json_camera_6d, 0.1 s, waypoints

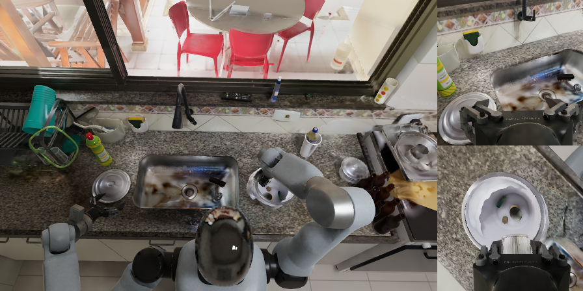R 222 161 1214, 8 37 92, -72 67 -21, 53. L -454 230 1169, 30 -30 91, 92 35 -18, 102. Camera 1479, 2 -56 -83
{"right": {"position": [0.222, 0.161, 1.214], "rotation": [0.694, 0.646, -0.318, -0.716, 0.666, -0.209], "gripper": 0.053}, "left": {"position": [-0.454, 0.230, 1.169], "rotation": [0.257, -0.888, -0.380, 0.920, 0.346, -0.185], "gripper": 0.102}}

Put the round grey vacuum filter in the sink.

{"right": {"position": [0.190, 0.151, 1.220], "rotation": [0.678, 0.659, -0.325, -0.732, 0.644, -0.223], "gripper": 0.013}, "left": {"position": [-0.454, 0.230, 1.169], "rotation": [0.257, -0.888, -0.380, 0.920, 0.346, -0.185], "gripper": 0.102}}
